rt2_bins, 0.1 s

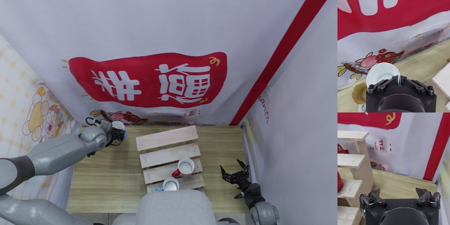R 302 -329 215, 79 22 -57, 27 -96 1, 89. L 478 180 268, 44 -25 -86, -50 -87 0, 7. Camera 62 -28 1397, 41 -2 -91, -5 -100 -1

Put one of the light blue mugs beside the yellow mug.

0 128 128 128 128 128 128 0 133 126 121 127 126 130 255
